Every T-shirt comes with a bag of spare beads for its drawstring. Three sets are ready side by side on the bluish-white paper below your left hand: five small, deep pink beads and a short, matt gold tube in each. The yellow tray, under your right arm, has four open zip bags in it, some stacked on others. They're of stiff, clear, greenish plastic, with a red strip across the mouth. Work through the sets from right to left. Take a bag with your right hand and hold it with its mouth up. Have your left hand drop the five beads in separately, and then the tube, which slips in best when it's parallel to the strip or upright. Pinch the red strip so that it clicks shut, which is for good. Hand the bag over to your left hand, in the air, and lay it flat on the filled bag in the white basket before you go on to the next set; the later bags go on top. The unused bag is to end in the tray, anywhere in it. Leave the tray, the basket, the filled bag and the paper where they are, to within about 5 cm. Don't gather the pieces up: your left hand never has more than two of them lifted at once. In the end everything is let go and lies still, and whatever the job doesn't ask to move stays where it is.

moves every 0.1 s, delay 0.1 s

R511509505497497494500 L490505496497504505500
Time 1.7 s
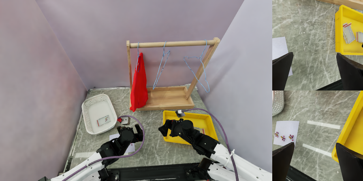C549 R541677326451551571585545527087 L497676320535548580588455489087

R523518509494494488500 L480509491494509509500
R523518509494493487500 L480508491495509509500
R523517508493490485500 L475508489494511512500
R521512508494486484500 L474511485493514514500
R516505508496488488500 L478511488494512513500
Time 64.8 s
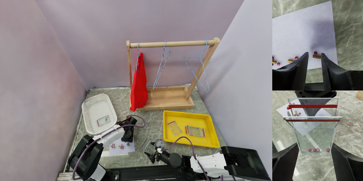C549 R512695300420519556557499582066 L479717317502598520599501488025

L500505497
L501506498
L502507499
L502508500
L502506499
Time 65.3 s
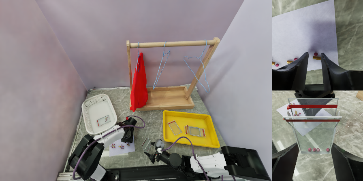C549 R512695300420519556557499582066 L479719316501598520599501489025

L502503500
L502501500
hold
hold
hold
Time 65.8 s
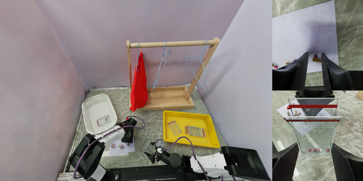C549 R512695300420519556557499582066 L479720317502598520599501489025

hold
hold
L501500499500501500475
L501500499500500500475
L500500500500500500485
L500500500500500500495
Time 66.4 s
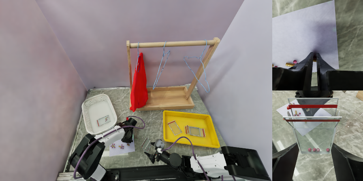C549 R512695300420519556557499582066 L479720317502598520599501489006

L500500500500500500495
L500500500500500500495
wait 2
L500478494502503500495
L500457487505505499495
L501437480507509499495
L503425477510511498495
L501423476510512499495
L497428473509512501495
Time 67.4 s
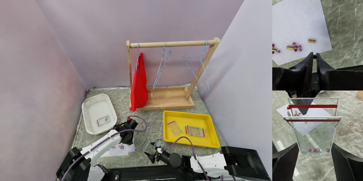C549 R512695300420519556557499582066 L483704311509596528598497480006

L495431472508511502495
L495431472509511502495
L504434476511512501495
L513436478512513499495
L523455489511511499495
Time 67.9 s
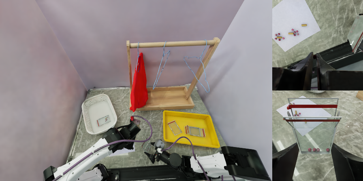C549 R512695300420519556557499582066 L488678301519591537592497460006

L529473500509508499495
L532488509508506500495
L523494511507502500495
L526491513508503496495
L526488514509503494495
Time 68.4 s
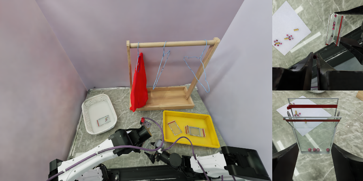C549 R512695300420519556557499582066 L499672298523589539585501448006

L528488515508503493495
L527490514508503494495
L523489513508503495495
L518487511507502495495
L516487511507502495495
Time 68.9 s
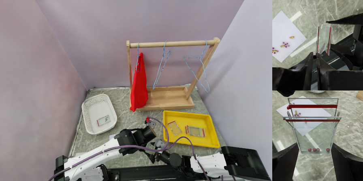C549 R512695300420519556557499582066 L505673300527587541584500446006

L514488511507502495495
L514489511507502496495
L515491511507502496495
L515493511506502497495
L513492510506502497495
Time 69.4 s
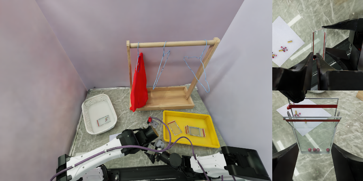C549 R512695300420519556557499582066 L509674301529585543583499444006

L509491509505501497495
L507489508505501497495
L505489508505501497495
L505489507505501497495
L505489507505501497495
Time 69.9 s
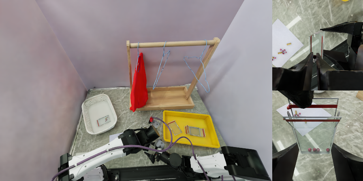C549 R512695300420519556557499582066 L510674302530585543582499443006

L504490506504500498495
L503491505503500498495
L503493503502500498495
L501497501
hold
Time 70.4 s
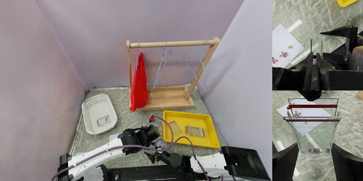C549 R512695300420519556557499582066 L512672304532583546582500443006

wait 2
L499494499500500500520
L499489500500500500520
L488488503499492501518
L474493505497484503500
L462502506495477505500
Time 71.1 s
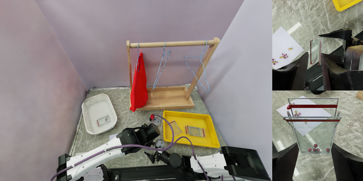C549 R512695300420519556557499582066 L512668305534581548583499444025

L455505508494472505500
L454505509494469504500
L456507507494468503500
L459511506493468503500
L460514505493468503500
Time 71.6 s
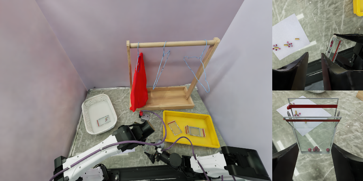C549 R512695300420519556557499582066 L501668308517584552595499470025

L462519504493468503500
L463523502493468504500
L464528500492468504500
L466530499492468504500
L468534499492467504500
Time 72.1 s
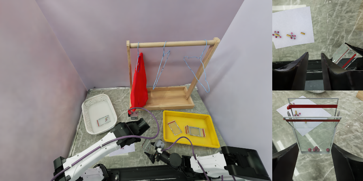C549 R512695300420519556557499582066 L492672310501586550600496503025

L471536498492467504500
L474541498491467504500
L476543497491467504500
L478545497492467503500
L480546497493467502500
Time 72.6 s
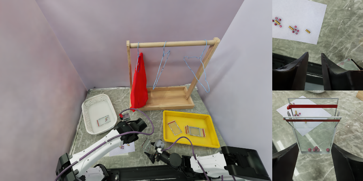C549 R512695300420519556557499582066 L485683311486590542593497538025

L483546497493467500500
L485546497494467499500
L487545496494467499500
L488545495493467498500
L488544494493469498500
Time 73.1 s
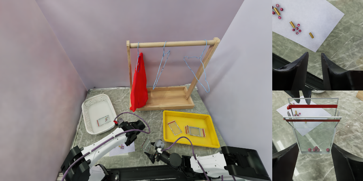C549 R512695300420519556557499582066 L482697312475592531574498567025

L487541494493471498500
L488535492494475499500
L489529491494478499500
L489525491494481500500
L488523490494484500500
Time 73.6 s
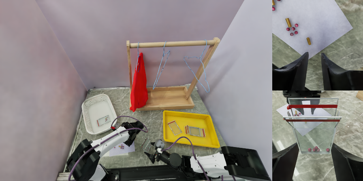C549 R512695300420519556557499582066 L481708313473593523553495584025

L487522489493486501500
L486520487493488502500
L486519487493488502500
L486519487493489503500
L486519486492489503500
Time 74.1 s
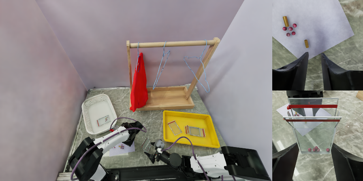C549 R512695300420519556557499582066 L481712314474594520543493590025

L486517486492491503500
L486514486492493504500
L485511485493494504500
L485511485493495504500
L485510485493495504500
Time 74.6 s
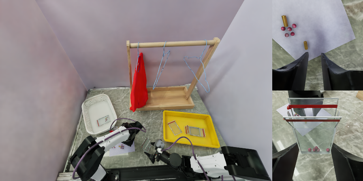C549 R512695300420519556557499582066 L481714314474595518539493592025

L485510485493495504500
L487508487493496504500
L490505489494497504500
L493503492496499503500
L495501494497500502500
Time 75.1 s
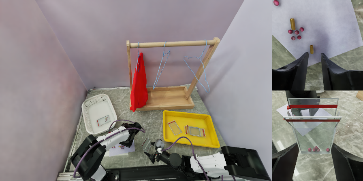C549 R512695300420519556557499582066 L478716312471595513535498593025

L497500497
hold
hold
hold
hold
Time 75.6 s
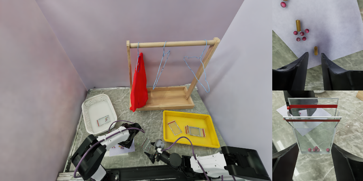C549 R512695300420519556557499582066 L477716310469595510535501594025

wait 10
L501501503501498500500
L501502504501496500500
L501505504501496500500
L502507504501497499500
L502507503502497499500
L502508502502498498500
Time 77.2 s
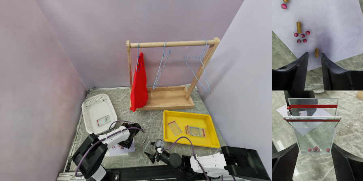C549 R512695300420519556557499582066 L477718310468594509535503594025

L501507500502498499500
L500506499
L500504500
L501503501
L501503500
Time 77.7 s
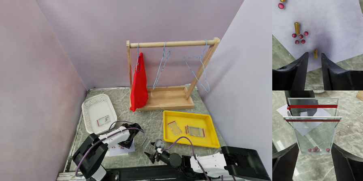C549 R512695300420519556557499582066 L477719311469595510534501594025

L500503500
L500502500
hold
hold
hold
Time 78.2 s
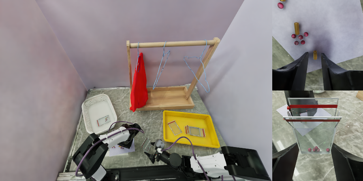C549 R512695300420519556557499582066 L477719311469595510532500595025

hold
L500500500500500500475
L500500500500500500475
L500500500500500500485
L500500500500500500495
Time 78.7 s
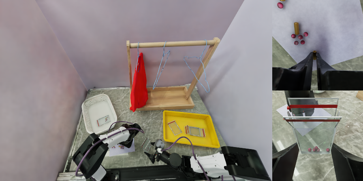C549 R512695300420519556557499582066 L477719311469595510532500595006

L500500500500500500495
L500500500500500500495
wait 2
L501481500500508501495
L502462500501516501495
L504451500501524502495
L505445501502529501495
L503449498502531503495
L499455495500532505495
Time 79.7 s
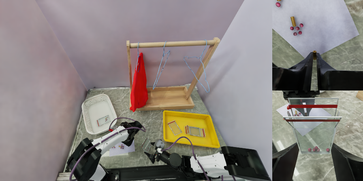C549 R512695300420519556557499582066 L480708312473595518549497587006

L499456495500532506495
L500454497501532505495
L501453498502532504495
L500453498503532504495
L501454498503532504495
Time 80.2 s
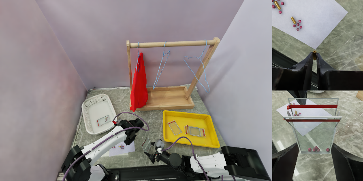C549 R512695300420519556557499582066 L482694311478594527575499566006

L502455498503532504495
L503457498503532503495
L504458497504532503495
L506460496504532502495
L509461496504533501495
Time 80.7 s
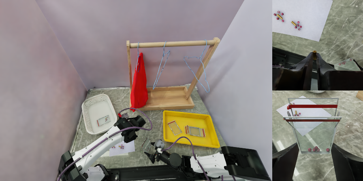C549 R512695300420519556557499582066 L485681310487593535593500536006

L513464496504533501495
L516468494504532500495
L522473492503532499495
L525477491503532498495
L531483490503532498495
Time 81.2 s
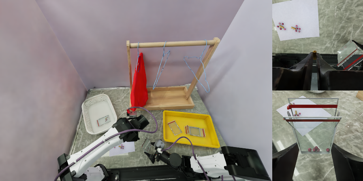C549 R512695300420519556557499582066 L490672309498591540600502501006

L536488491503532497495
L540493492503531496495
L540494495503528495495
L537492498503523494495
L532492500503520493495
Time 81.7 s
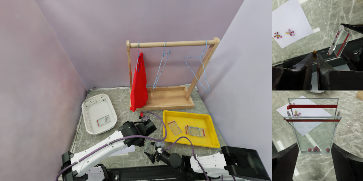C549 R512695300420519556557499582066 L500672303509592538594505466006

L529492501503517493495
L526492500503515493495
L524493500503513493495
L522494500503511493495
L521494500503511494495
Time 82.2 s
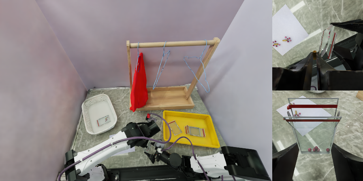C549 R512695300420519556557499582066 L505673303516591537588504453006

L521496500502511494495
L519497500502510495495
L517497501502508495495
L514496501502506495495
L512496501501505495495
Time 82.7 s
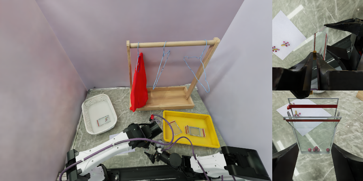C549 R512695300420519556557499582066 L509673302520591537584503446006

L511496501501504495495
L510496501501504496495
L509496501501503496495
L508496501501503496495
L506497500501502497495
